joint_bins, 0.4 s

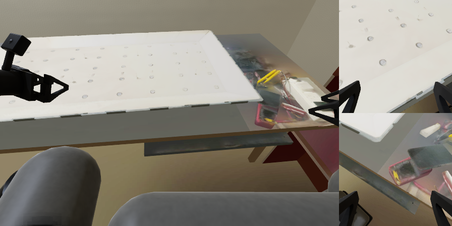R joints 31 54 66 -131 33 48 -72, 434 -395 198, 63 49 -61, 62 -79 0, 89. L joints 20 51 66 -137 41 70 -55, 456 395 258, 76 -31 -57, -38 -92 0, 89. Torso joints 706. Base. Camera 63 60 544, 70 0 -72, 0 -100 0

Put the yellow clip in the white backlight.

128 128 128 128 128 128 128 253 128 128 128 128 128 128 128 253 128 143 131 127
